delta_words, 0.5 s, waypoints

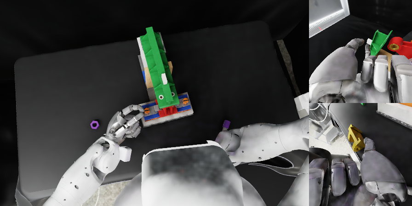R 112 1028 -5, -95 32 5, -6 -32 95, 81, tips -56 -51 198, -53 -147 198, -23 -78 94, -2 -80 88, 17 -86 79. L -42 850 172, 83 -48 27, 15 67 73, 10, tips -47 86 187, -47 106 188, -27 82 91, -7 83 86, 12 89 76. Camera 1101, 0 97 23, 100 0 0

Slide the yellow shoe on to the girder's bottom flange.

R left 28 down 31 away 9 tipaway 0 open 3t500500500i500500500m500500500r500500500 L right 0 tipaway 0 open 1t500500500
